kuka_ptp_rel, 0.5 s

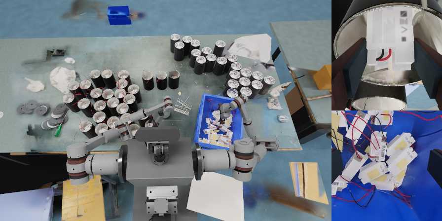R joints 131 -48 -103 -118 55 125 -56, 393 -414 196, 27 -2 -96, 96 -2 27, 78. L joints -126 -108 160 -85 -37 135 -16, 355 80 142, -16 39 -91, -92 -38 0, 43. Camera -192 -24 1414, 47 -1 -88, -3 -100 -1

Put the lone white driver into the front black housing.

L: PTP_REL {A1 0.15, A2 0.16, A3 0.00, A4 0.37, A5 0.26, A6 -0.09, A7 0.72}
L: GRIP(58.5)
